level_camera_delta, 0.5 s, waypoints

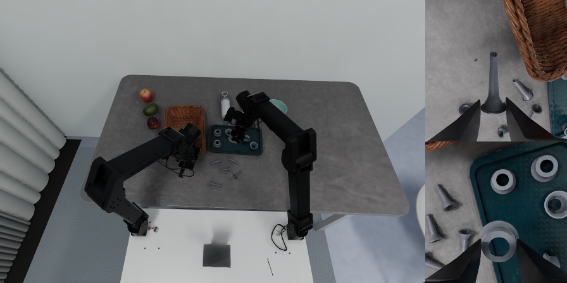R 106 843 563, -33 94 1, 33 11 94, 31. L -69 846 437, 23 96 17, 33 -24 91, 21. Camera 953, 1 84 54, 100 -1 0

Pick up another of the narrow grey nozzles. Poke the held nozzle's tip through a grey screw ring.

R447430408512439536469 L531497509553590477479
